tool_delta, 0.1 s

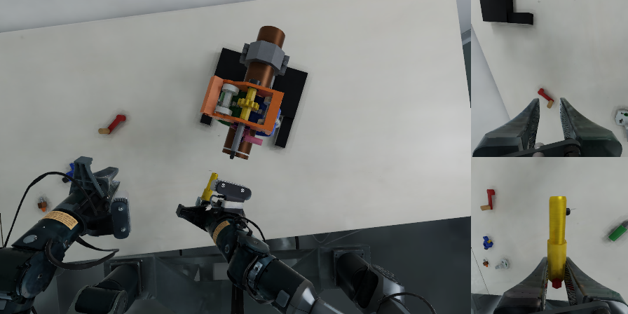R -81 575 -97, -44 85 27, 81 51 -28, 20. L -259 491 -33, 8 87 48, -14 49 -86, 28. Camera 696, -1 100 2, 100 1 0

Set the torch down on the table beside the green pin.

R493496508487496521480 L501490497504500501501
